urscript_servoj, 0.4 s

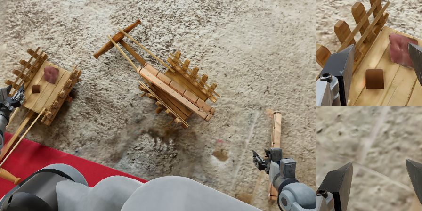R joints -42 28 -47 92 62 -6 11, 389 -267 89, 52 27 -81, 47 -89 0, 49. L joints 115 -57 -66 -81 -52 -1 13, 218 716 212, 76 39 -53, 45 -89 0, 46. Camera 97 59 1196, 26 12 -96, 40 -92 0
servoj([-0.7371, 0.4888, -0.8133, 1.6031, 1.0737, -0.1133, 0.1873]) # right
rq_move(131) # right
servoj([1.9998, -0.9917, -1.1488, -1.4143, -0.8993, -0.0154, 0.2249]) # left
rq_move(139) # left

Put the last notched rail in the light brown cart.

servoj([-0.8516, 0.4221, -0.7897, 1.5212, 1.2085, 0.0616, 0.2121]) # right
rq_move(128) # right
rq_move(136) # left
